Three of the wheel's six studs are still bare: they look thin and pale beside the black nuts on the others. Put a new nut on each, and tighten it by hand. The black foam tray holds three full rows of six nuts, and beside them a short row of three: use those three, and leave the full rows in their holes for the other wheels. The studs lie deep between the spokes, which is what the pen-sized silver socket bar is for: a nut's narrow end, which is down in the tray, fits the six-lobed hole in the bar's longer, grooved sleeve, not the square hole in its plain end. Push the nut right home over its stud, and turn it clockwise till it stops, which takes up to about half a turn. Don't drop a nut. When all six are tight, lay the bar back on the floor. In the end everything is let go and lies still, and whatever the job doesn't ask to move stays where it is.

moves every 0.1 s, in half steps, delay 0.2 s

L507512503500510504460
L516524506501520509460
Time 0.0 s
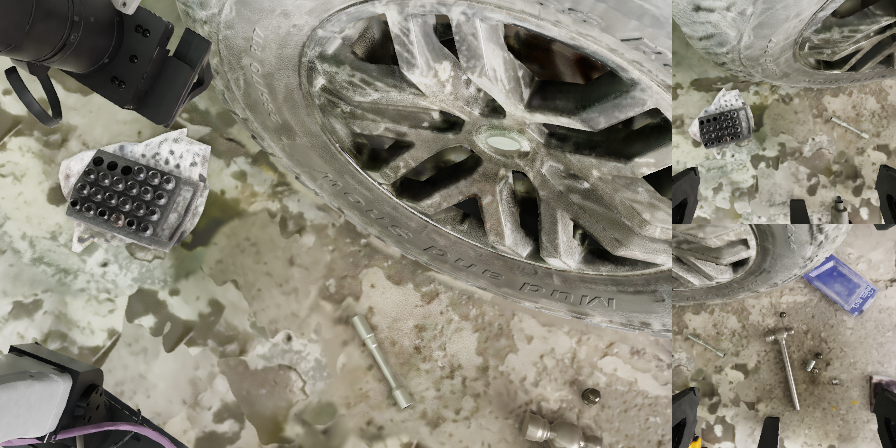C569 R579628261522589540586502449090 L464625335525588540584500446090

L533560507499536517474
L547588510497550525494
L558620508495562529500
L562632508494568532500
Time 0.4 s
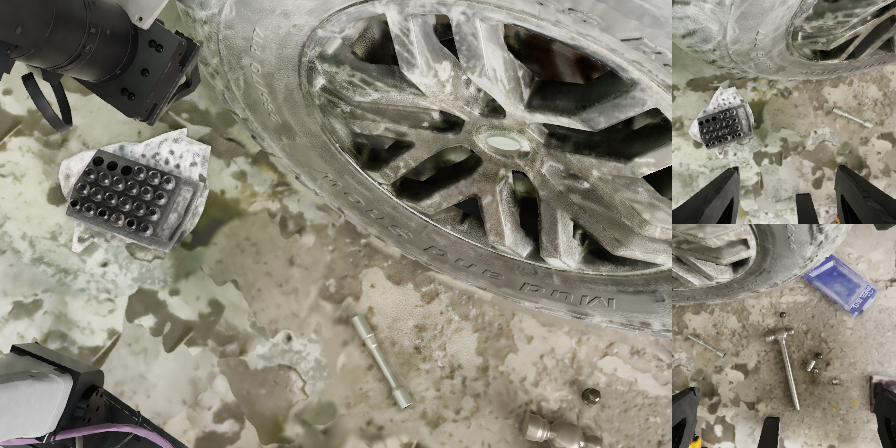C569 R579628261522589540586502449090 L467631334524591534578503437047

L565638505498572530500
L567638504498574527500
L568640502501576523500
L568640502502576522500
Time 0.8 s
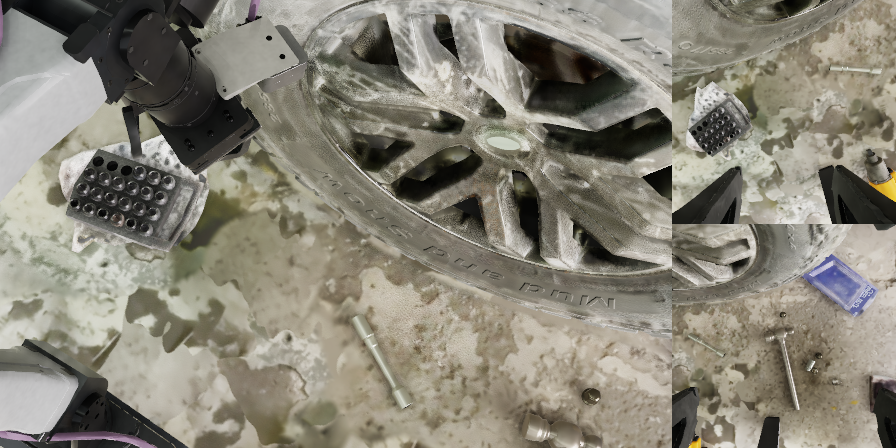C569 R579628261522589540586502449090 L477657331516597515546506412046

L567642497503578519500
L567642497504578517500
L565646494503580512500
L566646491504580509500
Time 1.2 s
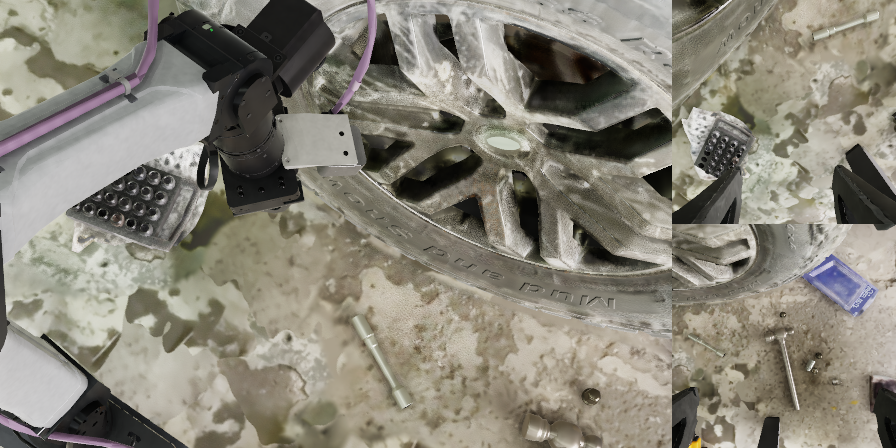C569 R579628261522589540586502449090 L486679328509599506513504401046

L565648489502580506500
L565648489502578503500
L562650489503578501500
L560650485502578499500
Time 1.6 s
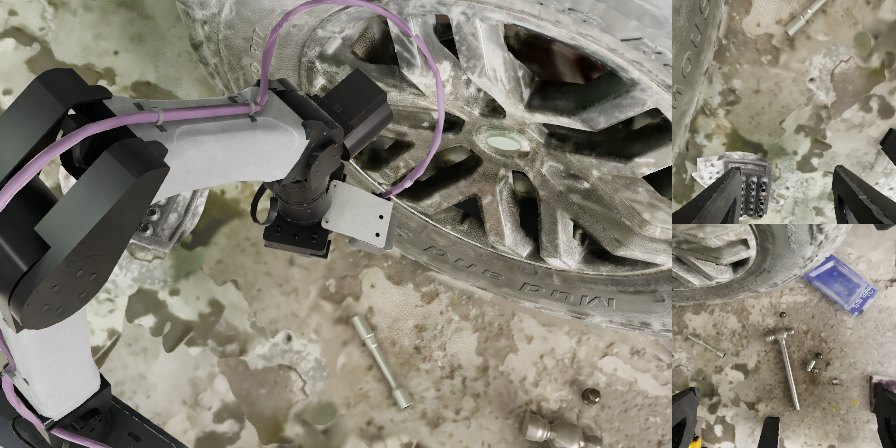C569 R579628261522589540586502449090 L494704323502600499474500403045

L560650485501578494500
L563650490502576492500
L568646494505576485500
L571646492504574481500
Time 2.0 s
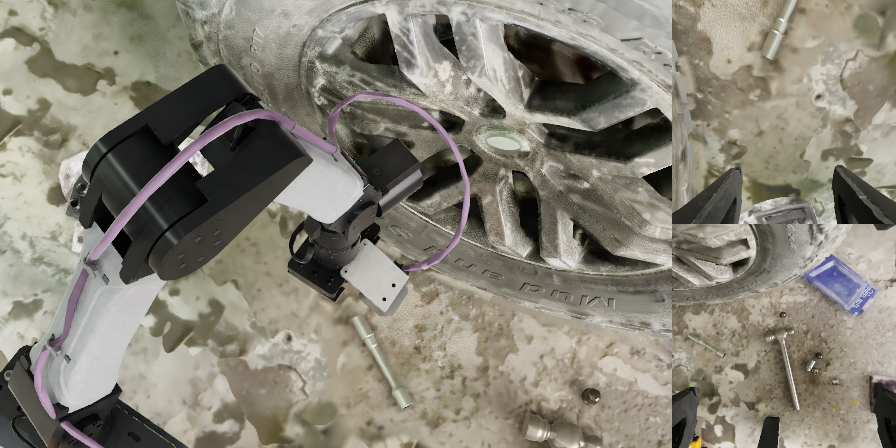C569 R579628261522589540586502449090 L500730319498600496440496420045

L560636485501566483500
L550628482499558484500
L533596481497542488500
L520568483495530492500
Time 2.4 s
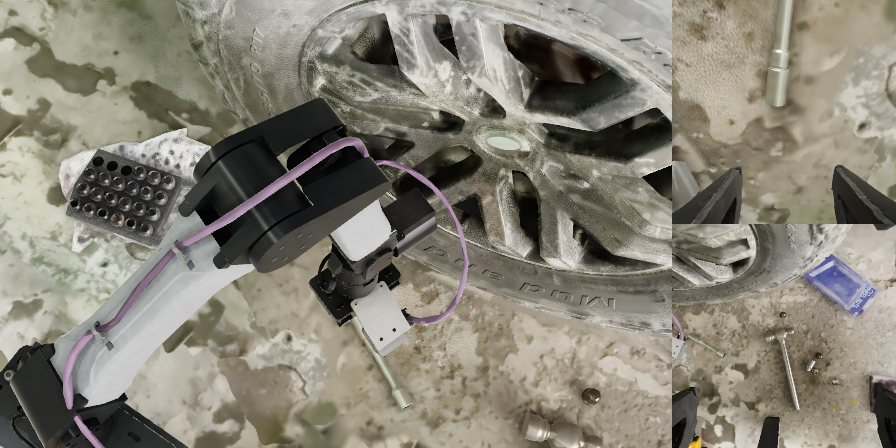C569 R579628261522589540586502449090 L507754317501600497417499445045

L513536487494518494500
L511518491495510496500
L507510488494506499500
L500508486493504500500
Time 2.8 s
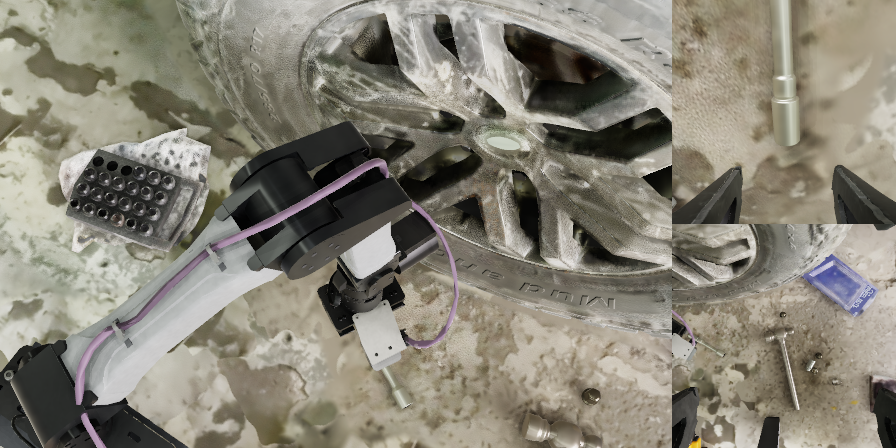C569 R579628261522589540586502449090 L510764316504600497410503456045

L496508483493504500500
L495510482494504502500
L495510484494504502500
L494508487
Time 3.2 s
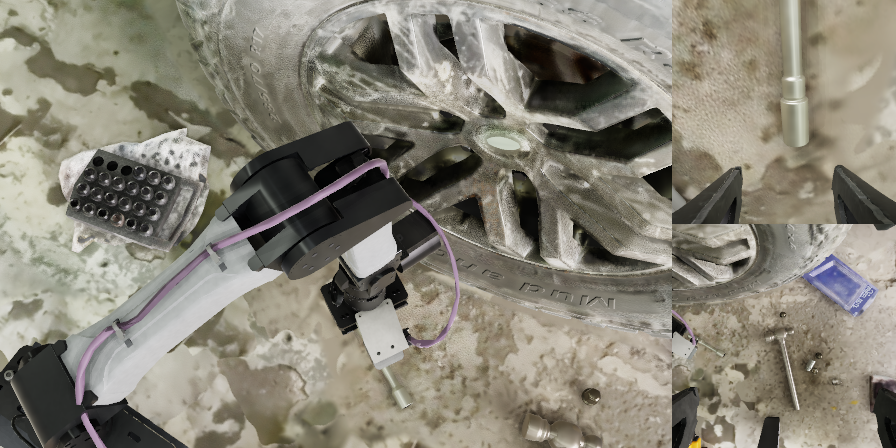C569 R579628261522589540586502449090 L511764316506600497409504458045

L496502493
hold
hold
hold
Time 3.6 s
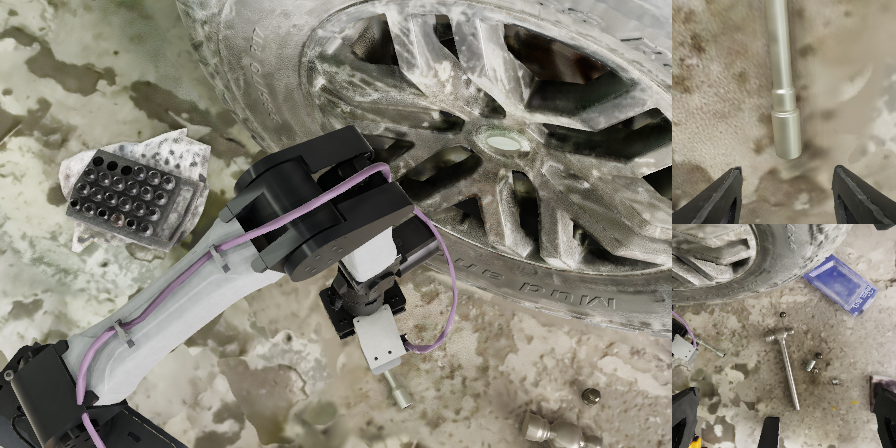C569 R579628261522589540586502449090 L510765314505600494409503459045

hold
hold
hold
L502498503
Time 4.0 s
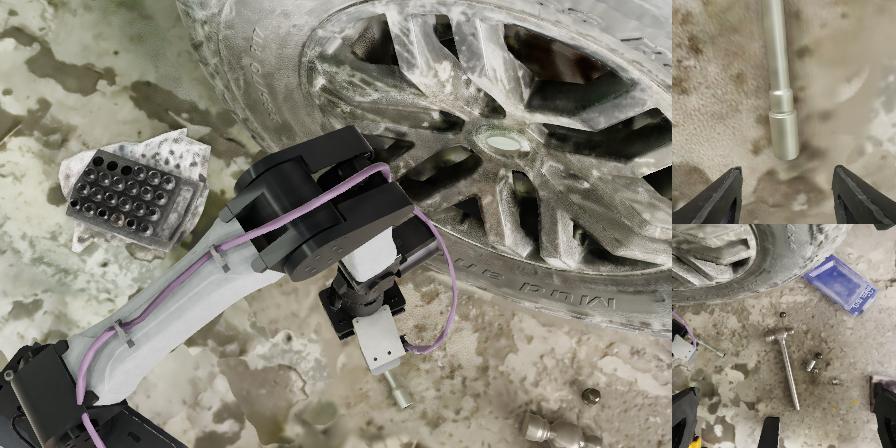C569 R579628261522589540586502449090 L510765314505600494409502459045

L505506504502496499500
L508514505502492499500
L509534503502488499500
L506554498502486499500
L498564494500486500500
L497564492498490501500
L501552497500492500500
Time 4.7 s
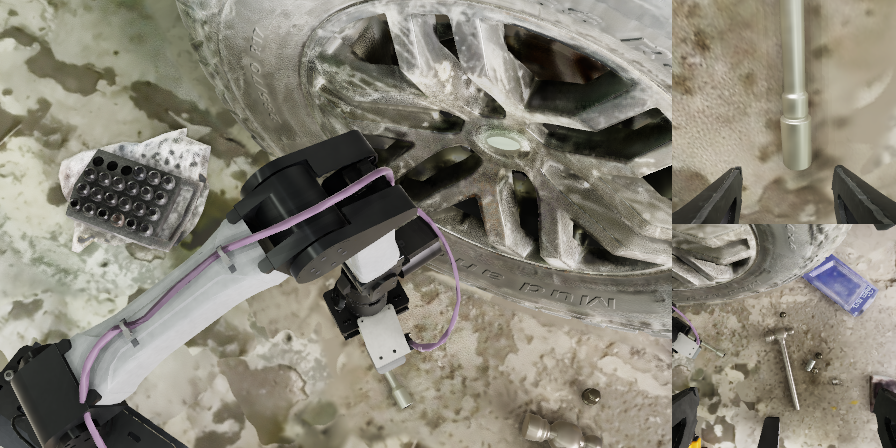C569 R579628261522589540586502449090 L511770314506600495410503456045

L507542500502494499500
L504528500
L503522498
L501514497
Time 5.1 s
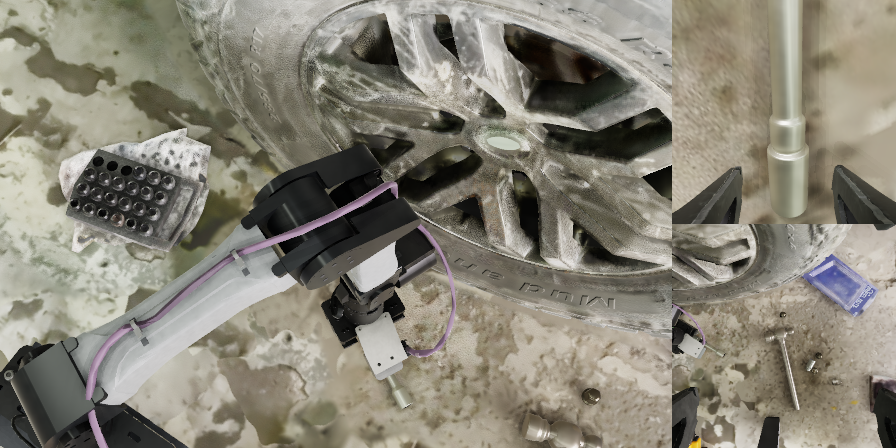C569 R579628261522589540586502449090 L511778314505600494411501454045

L501512497
L499508498
L499508498
R494508520507488500466 L499508498502496499460
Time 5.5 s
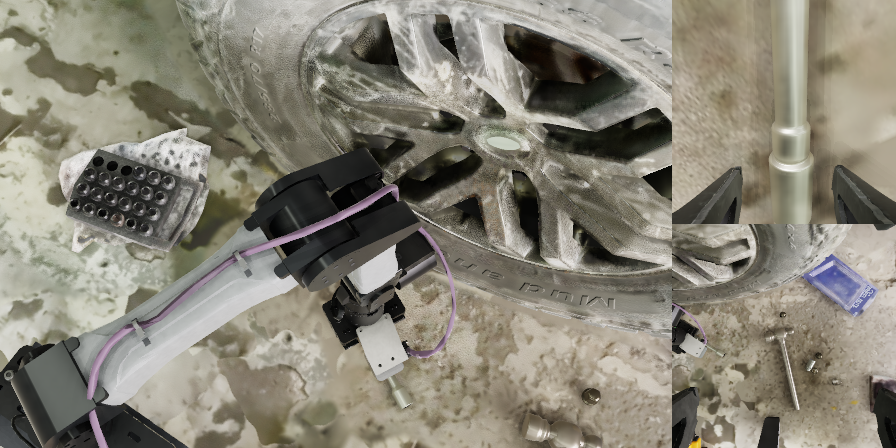C569 R579628261522589540586502449090 L511779314505600494411502454045

R489516543514474500466 L498508497502496499460
R474550567522456508482 L498508497500498500476
R461572584528442510500 L495508496500498500480
R445598592535432513500 L495508496500498500480
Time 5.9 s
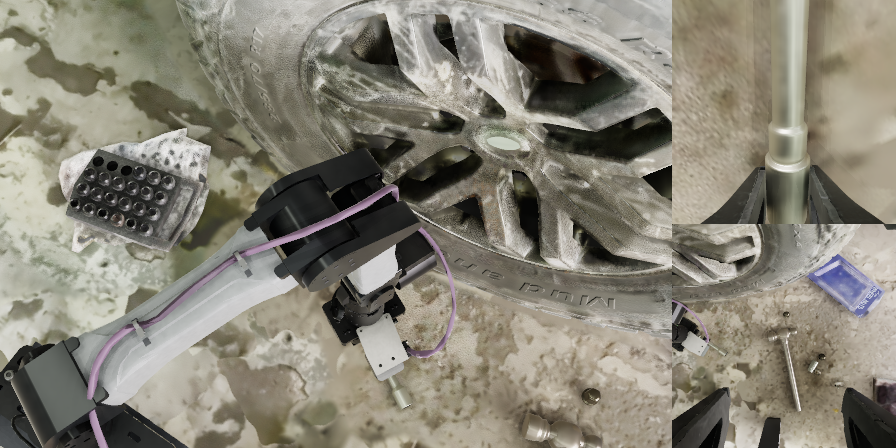C569 R579631263518589542588504453057 L511779314505600494412502453021

R439608597539428513500 L495506496500498500480
R435610599547426510500 L492498495499498503490
R436608600553426509500 L490490495
R435610599556426506500 L471464488499496513490
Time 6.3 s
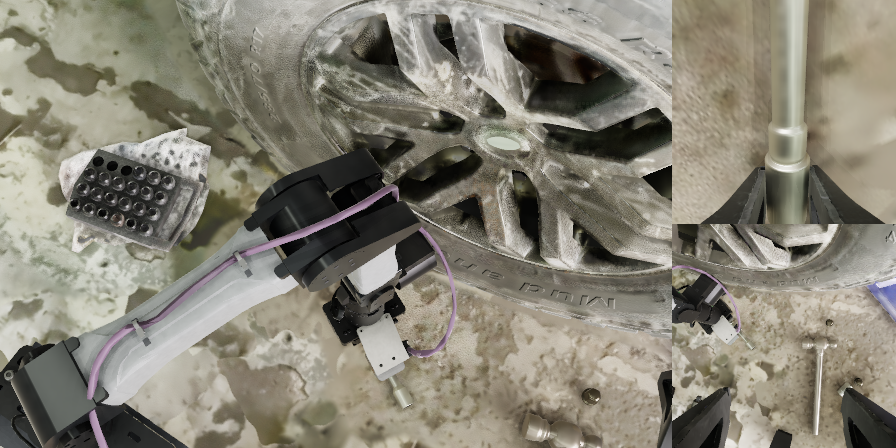C569 R570652272494586551596518480056 L511779314505600494412502452021

R433608595563426505500 L453438483498492523490
R426606588568428502500 L427398483495484537490
R423602583573430498500 L425360494495476544490
R416600573578430495500 L430330502491468546490
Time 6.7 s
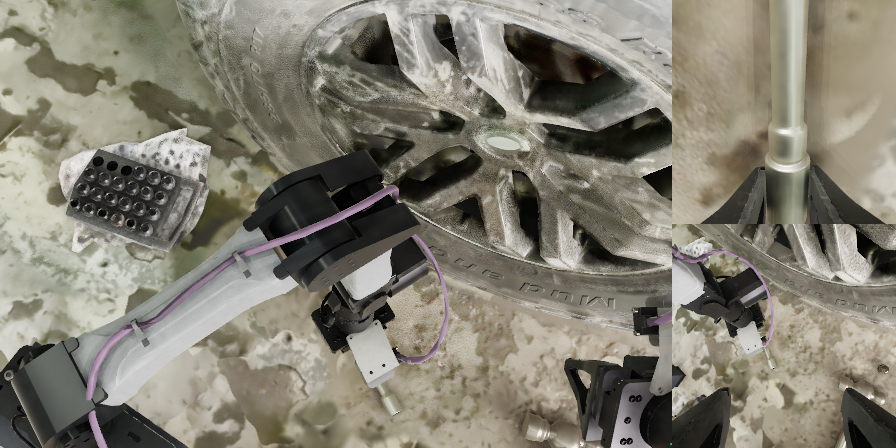C569 R557680283464572559593530520056 L502776309494599491414491449021

R416598569582432495500 L425318498485464547490
R411596557586434490500 L419312488474458548490
R405594549590434488500 L413308475465454549490
R403592527582440490500 L434318476461456539490
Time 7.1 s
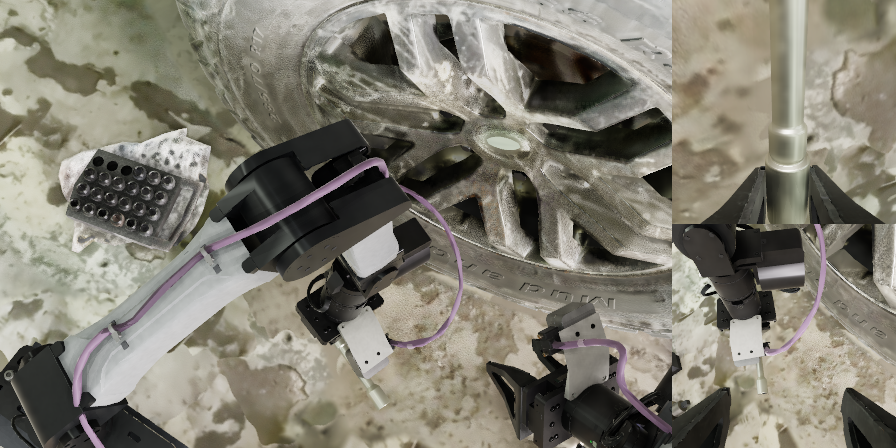C569 R544702289445558560582526550056 L497756310481597487424477439021

R401594509572446494500 L463326479460456526490
R422570498554460499500 L490362492470466512490
R442546495539470501500 L504390502479474504490
R472508504532482501500 L500420496485484503490
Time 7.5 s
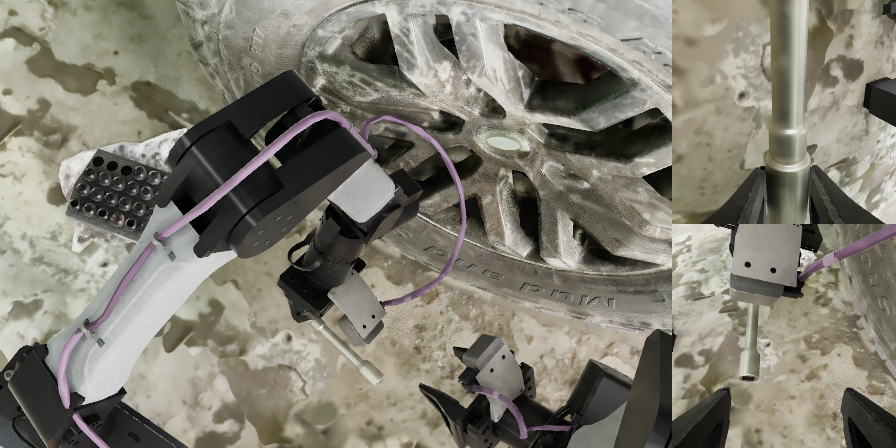C569 R526727288427542554563509577056 L490734311472591468446458427021

R485492507523488502500 L495438489487492501490
R489488502515490505500 L492446488488496500490
R489490498509492506500 L495450492490498499490
R487494494506492506500 L497452495493498500490
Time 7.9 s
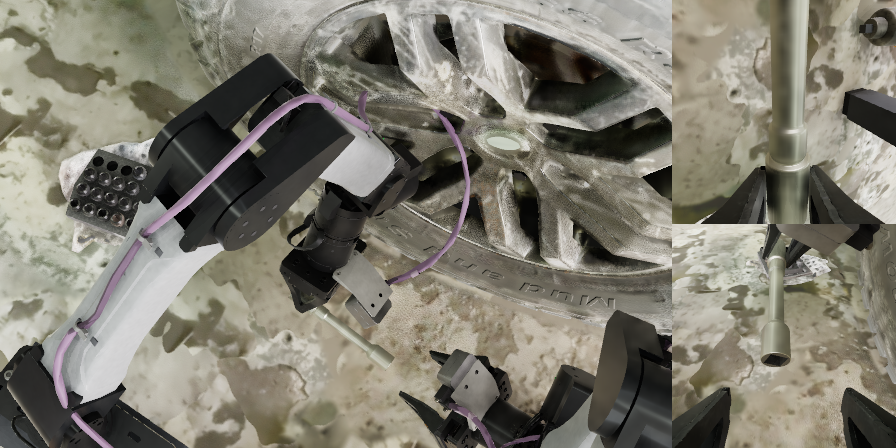C569 R524729289425538555559500581056 L491730311473589464451455426021

R487494491504494507500 L497452495493498500490
R487498491502494506500 L498456497493498500490
R490500492500496504500 L495470496493500500490
R494500494 L494484494494502502490
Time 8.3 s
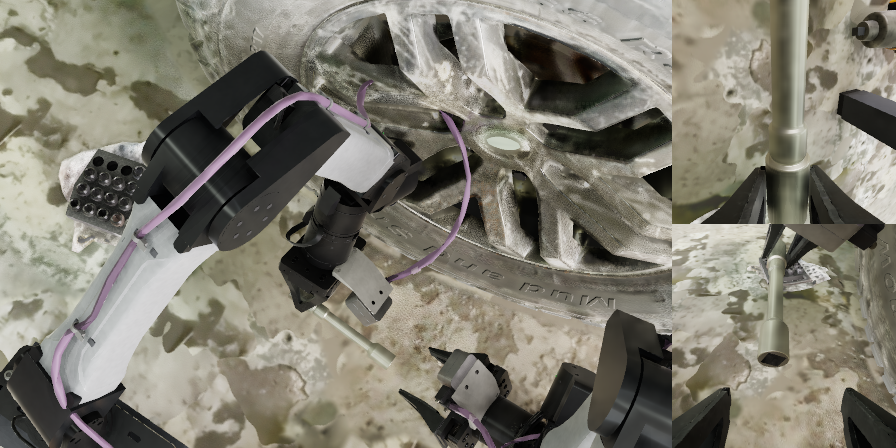C569 R524728289424535555558498582056 L491727311474589463451454426021

L494496494
hold
hold
hold
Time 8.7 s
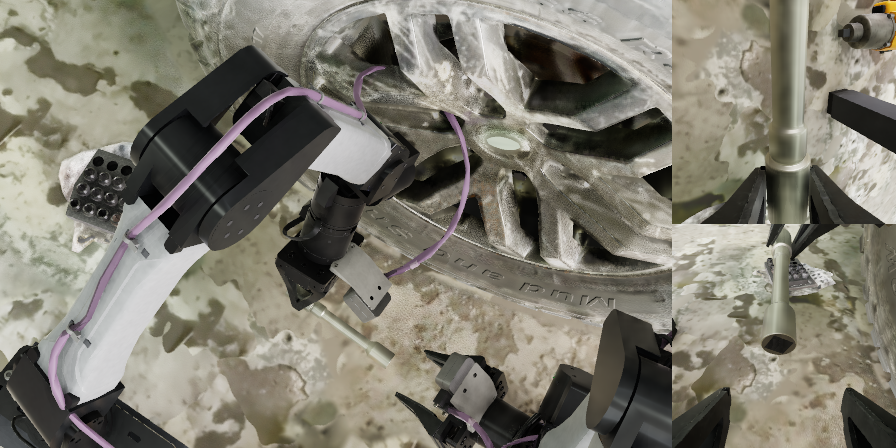C569 R523727288423534554556498583056 L490723310473588460452452427021

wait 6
L509500496501498502490
L516500492
L531500485
L541502476500498504490
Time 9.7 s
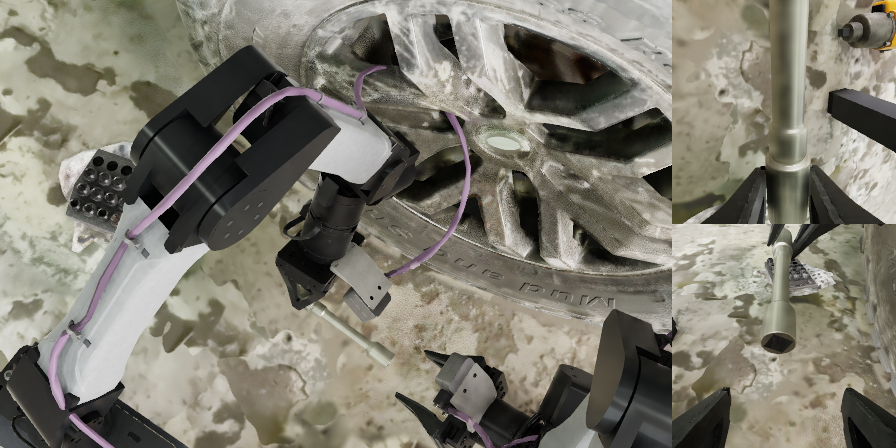C569 R522728288422534554556498583056 L491723311474588461451453427021

L542506468499498506490
L535510466497496507490
L514516467494496509490
L502518473495496510490
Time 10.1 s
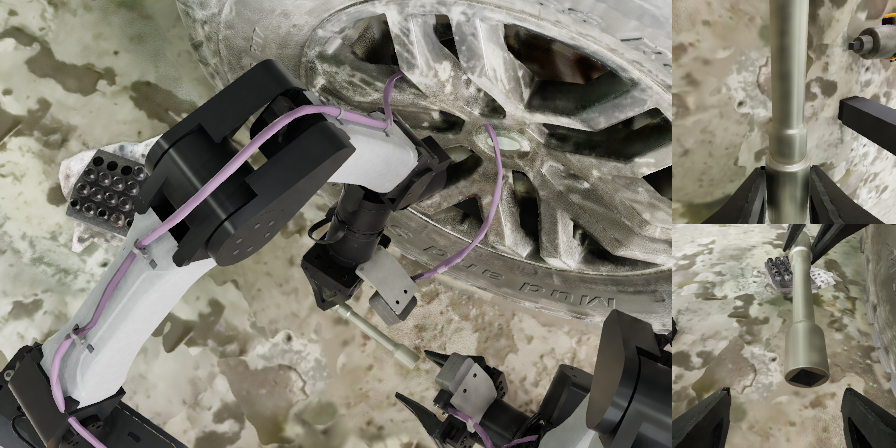C569 R522728288422534554556498583056 L499722309475590464448456427021

L494516480494496509490
L493514485495494508490
L491514487495496508490
L491514489495496508490
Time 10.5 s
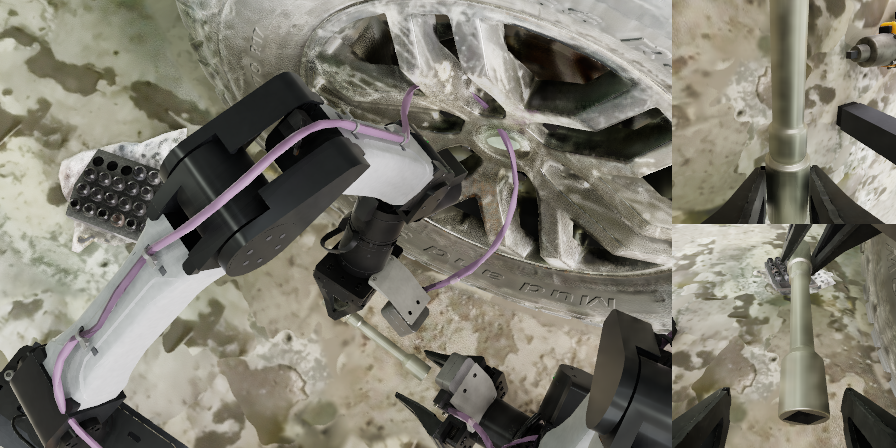C569 R522728288422534554556498583056 L501722307474590464448455427021

L491514489495496508490
L490514488495496508490
L491512489497496507490
L495506492
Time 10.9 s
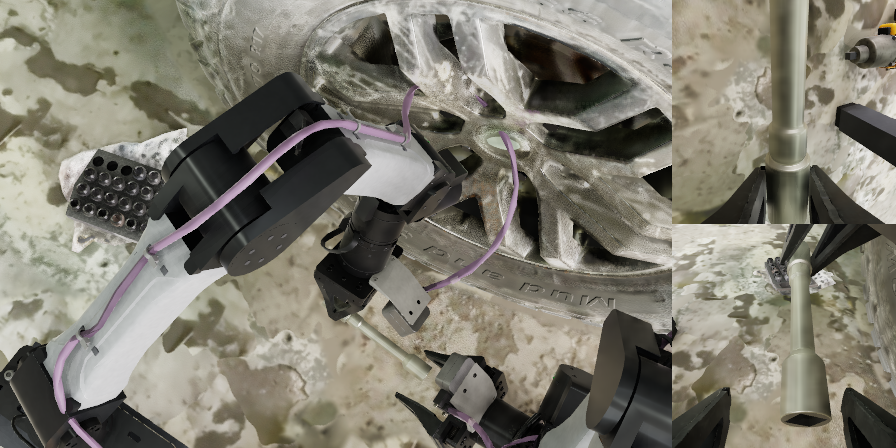C569 R522728288422534554556498583056 L501723307474589463449454427021

L497502495
L498500497
L496500498
L496500498
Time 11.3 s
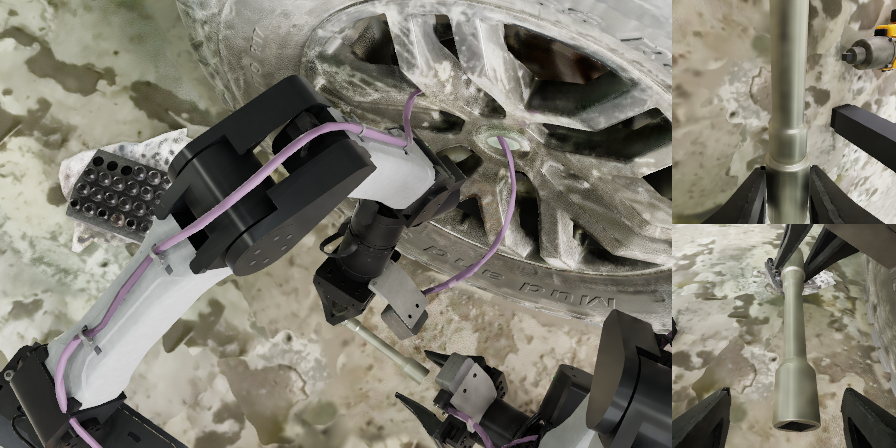C569 R522728288423534554556498583056 L501724306472588462451453426021

L496500498
L496500498
L496500498
hold
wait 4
